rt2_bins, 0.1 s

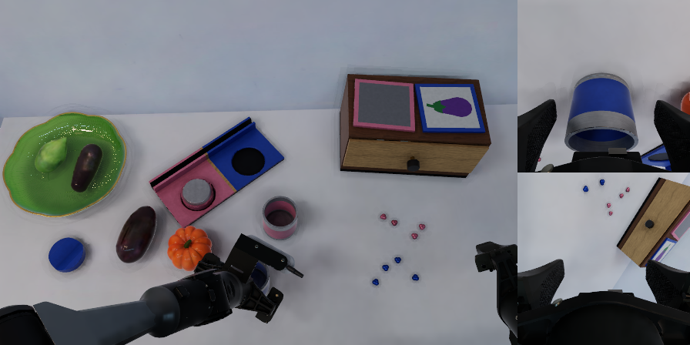R 193 -327 195, 66 -11 -74, 71 41 57, 98. L 243 40 39, 35 -20 -92, 52 86 1, 98. Camera 3 2 855, 49 1 -87, -1 -100 -2

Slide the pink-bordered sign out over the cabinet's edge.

0 128 128 128 128 128 128 1 128 128 128 128 128 128 3
